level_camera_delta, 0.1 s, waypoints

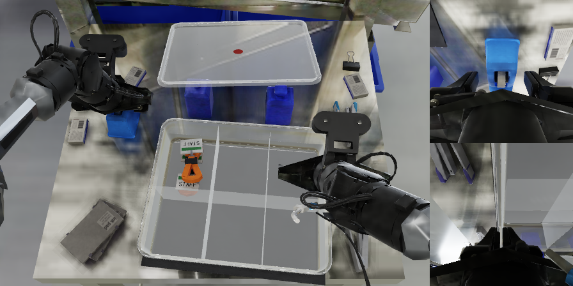R 151 638 303, 6 83 56, -99 0 11, 3. L -214 659 453, 3 94 34, -100 0 9, 71. Camera 705, -5 87 49, 100 5 0

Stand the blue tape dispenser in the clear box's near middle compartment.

R500500499500501499497 L500500501500500500460
